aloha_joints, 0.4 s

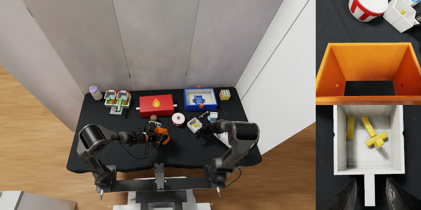R joints -4 93 -24 63 14 -99, 257 -274 30, 31 21 -93, 57 -82 1, 32. L joints -54 99 -30 16 -22 -52, 206 -10 94, 34 -66 -67, -43 -75 51, 76. Camera -199 -4 1042, 55 1 -83, -3 -100 -3
[-0.937, 1.721, -0.531, 0.284, -0.387, -0.901, 0.76, -0.077, 1.624, -0.425, 1.092, 0.249, -1.732, 0.32]

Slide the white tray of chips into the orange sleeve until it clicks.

[-0.970, 1.703, -0.596, 0.085, -0.199, -1.078, 0.36, -0.077, 1.624, -0.423, 1.094, 0.249, -1.733, 0.00]
